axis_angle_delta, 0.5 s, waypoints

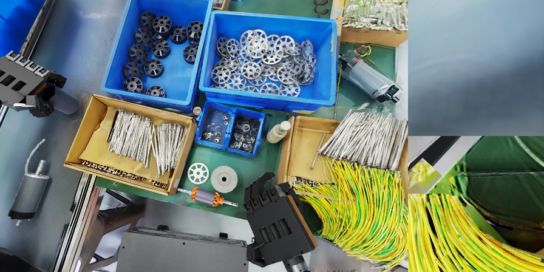R 373 -297 84, 12 -49 -87, -99 0 -13, 101, tips -94 -62 158, -141 -168 150, -116 -188 148, -37 -91 43, -19 -109 35. L 658 493 96, -15 18 -97, 94 33 -8, 47, tips -89 65 156, -119 142 144, -83 148 149, -37 90 43, -18 109 35. Camera 414 -128 766, 22 9 -97, 11 -99 -7

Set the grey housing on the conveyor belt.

right position: -0.4 0.3 -2.2; rotation: -0.35 0.60 -0.72 0.1; gripper: 10.0; thumb: 0.0 0.1 0.1; index: 0.0 0.0 0.0; middle: 0.0 0.0 0.0; ring: 0.0 0.0 0.0; little: 0.0 0.0 0.0
left position: 0.0 0.1 -0.9; rotation: -0.86 0.22 -0.46 0.1; gripper: 4.3; thumb: 0.0 0.0 0.0; index: 0.0 0.0 0.0; middle: 0.1 -0.1 0.1; ring: 0.0 0.0 0.0; little: 0.0 0.0 0.0
